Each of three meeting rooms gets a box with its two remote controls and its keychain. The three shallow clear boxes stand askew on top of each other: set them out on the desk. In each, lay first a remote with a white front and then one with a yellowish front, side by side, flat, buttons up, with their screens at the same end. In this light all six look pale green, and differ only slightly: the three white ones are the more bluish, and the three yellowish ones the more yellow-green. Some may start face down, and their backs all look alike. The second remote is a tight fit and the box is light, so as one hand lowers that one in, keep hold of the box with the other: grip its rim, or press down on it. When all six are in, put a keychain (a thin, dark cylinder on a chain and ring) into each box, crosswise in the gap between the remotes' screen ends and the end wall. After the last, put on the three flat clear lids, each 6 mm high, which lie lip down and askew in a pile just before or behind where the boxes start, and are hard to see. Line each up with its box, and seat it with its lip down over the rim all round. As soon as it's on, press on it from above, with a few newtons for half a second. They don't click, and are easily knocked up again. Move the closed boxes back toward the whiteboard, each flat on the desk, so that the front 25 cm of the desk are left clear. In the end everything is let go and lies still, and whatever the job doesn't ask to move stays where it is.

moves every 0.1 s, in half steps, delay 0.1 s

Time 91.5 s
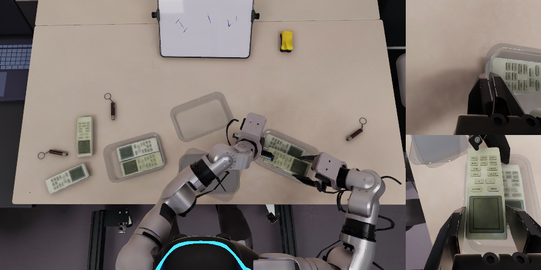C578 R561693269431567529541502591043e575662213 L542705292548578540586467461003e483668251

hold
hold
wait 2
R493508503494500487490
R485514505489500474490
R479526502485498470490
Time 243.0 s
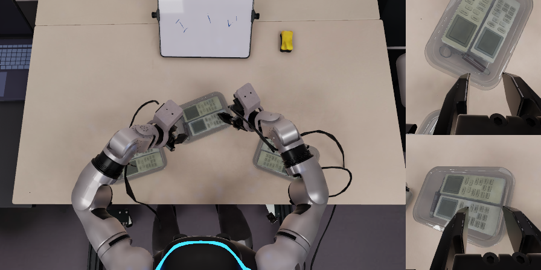C578 R512695311437563544574532560037e556658252 L485694296548584526571481432037e438654252

R501510497501508493500 L495520509496492511500
R504516500501510493500 L497524508496494511500
R504516500501510493500 L497524508498494510500
R515520504501510493500 L483528507498492510500
R524522509501510493500 L475528507498492510500
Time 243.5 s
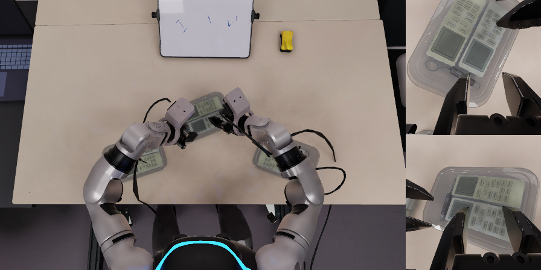C578 R506696308436563544573532560037e555660252 L491696297548584525570480432037e443656255

R527524512501510493500 L473532503498494510500
R530524513502510490500 L471532499498494510500
R533530510502510488500 L473534499498494510500
R531530511502510490500 L475532498498494510500
R531530511500510491500 L475532498498494510500
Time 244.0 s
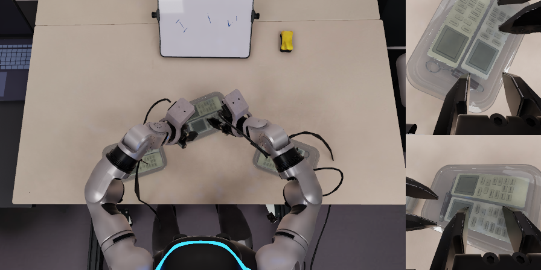C578 R505698308435562544573533560037e555661252 L490699298548584526571480432037e443657255

R531524511500510491500 L475526498496494511500
R532522508500510489500 L473522499496494511500
R534522507499510487500 L473518499496494511500
R534522507499510487500 L473516499498496510500
R533522505499508487500 L473516499498496510500
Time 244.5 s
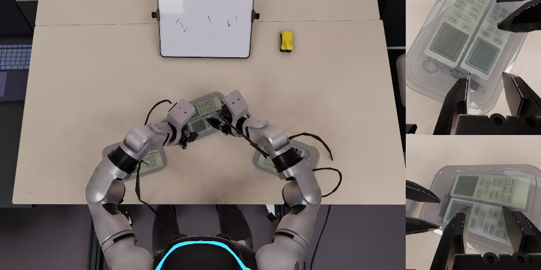C578 R505699309435561545572533560036e554662251 L491700298548584526571480432037e443658255

R534522507499508487500 L474516500498494510500
R530520504499508487500 L478514499497496508500
R527520501498508490500 L484510498498496505500
R520518500497506493500 L488510497
R516516497496504495500 L490508498
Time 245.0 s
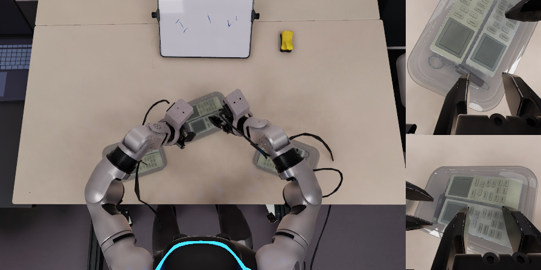C578 R506699310437561547574530560035e555662251 L489701298546585527572482433036e443658254

R514514496496502495500 L492508497
R514514496496502495500 L494508496
R514514496496502495500 L495506498
R514514496496502495500 L495506498
R514514496496502495500 L495506498
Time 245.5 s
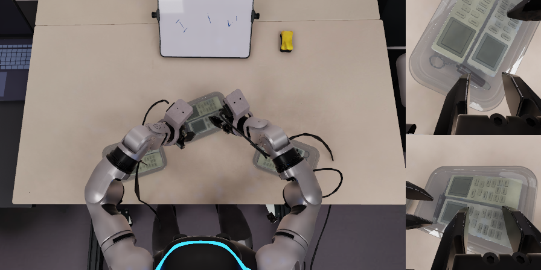C578 R506699310437561547574530560035e555662251 L488701298545585527573482434036e443658254

R514514496496504495500 L497506497
R514514496495504493500 L497506497
R514514496496504495500 L497506497
R514514496496502495500 L497504497
R511514495496502495500 L497506497
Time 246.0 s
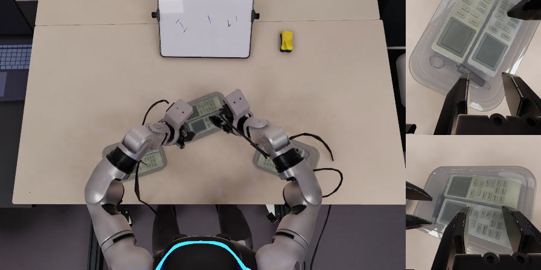C578 R507699310437561548574530560035e555662251 L488701298545585527573482434036e443658254

R513514494496502495500 L497506497
R513514494496502495500 L497504497
R515514495496502495500 L499506498
R520514496494502496500 L502506499
R522514495496502495500 L504506500
R524514494496502495500 L506506499
R522514495496502495500 L507506501
R522516495496502495500 L509506500
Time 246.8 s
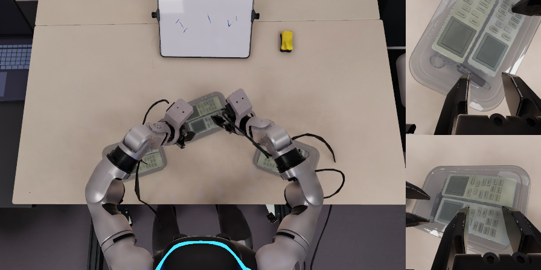C578 R508699310438562548575530559035e555662251 L488701298545585527573482434036e443658255

R515516494494502496500 L509506500
R512514493495502498500 L508506499
R510514493495502498500 L508506499
R510514493495502498500 L506506498
R510514493494502496500 L507506497
R510514493494502496500 L507506497
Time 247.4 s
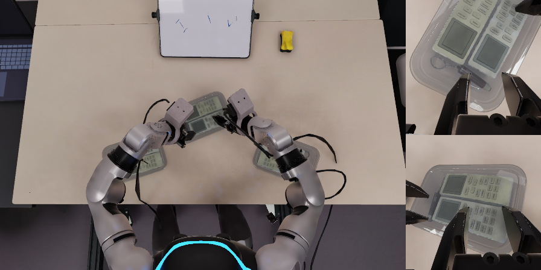C578 R510699310438562548575529559035e556661251 L489701299544585527573483434036e443658255

R507508495 L507506497
R503506497 L507506497
R503506497 L507506497
R505508496 L507506497
R502506495 L507506497
R503506497 L507506497
R503506497 L506506498
R503506497 L507506497
R502506495 L507506497
R502506495 L507506497
R503506497 L507506497
R505508496 L507506497
R503506497 L507506497
R502506495 L507506497
R503510497 L507508497
R503512497 L507512497
R503512497 L507512497
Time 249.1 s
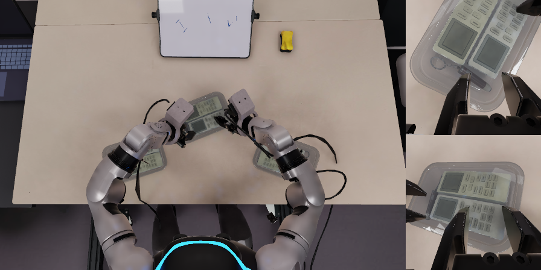C578 R510700310439563548576529558035e556661251 L489701299544585527573483434036e443658255

R502512495 L507510497
R502512495 L505510496
R502512495 L507510495
R502512495 L507510495
R502512495 L505510496
R502512495 L507510495
R502512495 L507510495
R502512495 L507510495
R502512495 L507510495
R502512495 L507510495
R502512495 L507510495
R502512495 L507510495
R502512495 L507510495
R502512495 L507510495
R502512495 L507510495
R502512495 L507510495
R502502495497500499464 L507502495498502501464
R502494495499500498464 L507492495498502501464
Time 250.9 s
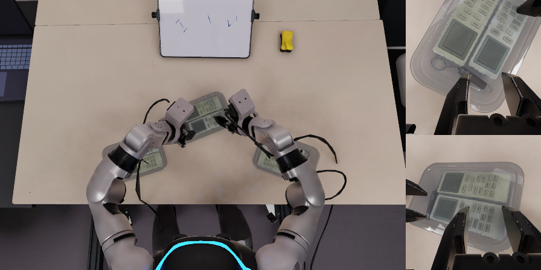C578 R511700310439563549576529558028e556661251 L488701300543585528574484435028e444658255

R496476491496496502479 L512476488495506498479
R484456494498494505500 L518458490497506493500
R486444493503486503500 L521446493505504491500
R484432494512474503500 L527434497515504489500
R481438491519464503500 L532444493519504488500
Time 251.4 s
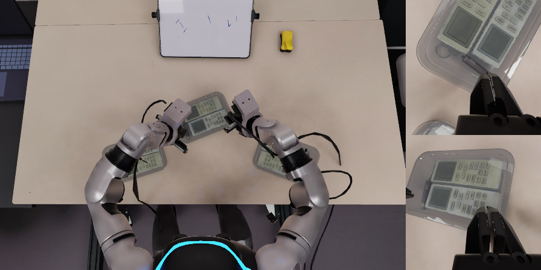C578 R515699307443569544577528558000e558659250 L486699297540588525575485436000e443657255

R482460484520458500500 L531462486519504488500
R484474483522454499500 L531474486520504487500
R485474485522452499500 L533474490522504486500
R485476485521452498500 L533474490525502487500
R484478483521454498500 L532476488525502487500
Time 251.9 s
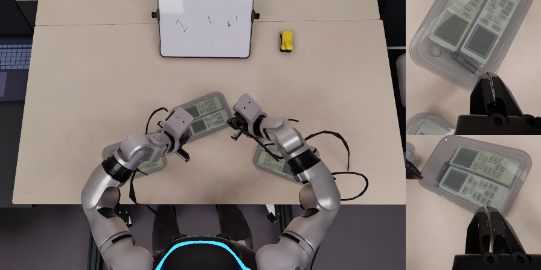C578 R516696302435569532559520578000e561655249 L488698293541585533574490434000e439660251

R486482482521452498500 L532476488524502485500
R486482482521452498500 L530476489522502486500
R488482492517466499500 L527474497519502488500
R489480494515470500500 L525476498517500488500
R489480494515470500500 L523478499515500489500
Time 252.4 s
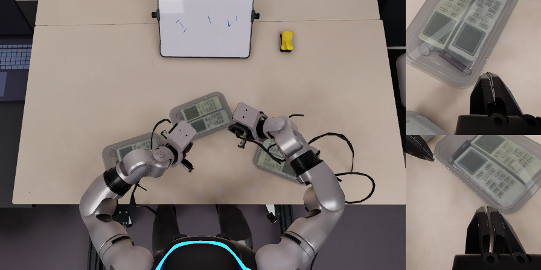C578 R516698298432571519537511592000e563654249 L490699288543580542574495433000e437665247

R491480493515468500500 L522480495515500489500
R491480493515468500500 L523478497517500488500
R491482493515468500500 L522480495518500490500
R491482493515468500500 L523480497518500490500
R488480497512474502500 L522478499515502489500
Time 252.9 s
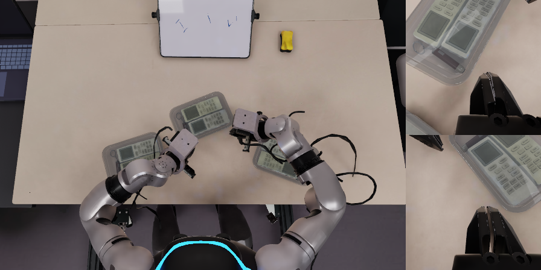C578 R518699295432572510520506598000e563653248 L491700286544576547575499433000e436668244

R487478501511484504500 L519478503510502489500
R486478504509490505500 L518478505507502491500
R483476505507490506500 L516480506505502491500
R485478505507492506500 L517480504505502491500
R485478505507492506500 L517480504505502491500
